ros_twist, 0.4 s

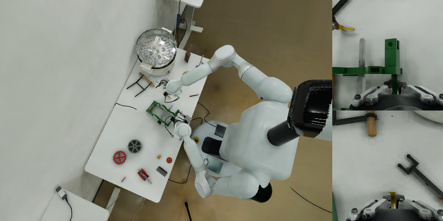R 554 -206 21, 22 -13 -97, -50 -86 0, 10. L 437 -35 34, 32 -34 -89, -88 24 -41, 10. Camera 390 213 1336, 9 -21 -97, -93 -37 0

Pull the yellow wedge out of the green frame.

right_twist: {linear: {x: -0.001, y: -0.001, z: -0.007}, angular: {x: 0.00, y: 0.00, z: 0.00}}
right_gripper: {position: 0.000}
left_twist: {linear: {x: 0.000, y: 0.000, z: 0.000}, angular: {x: 0.00, y: 0.00, z: 0.00}}
left_gripper: {position: 0.000}
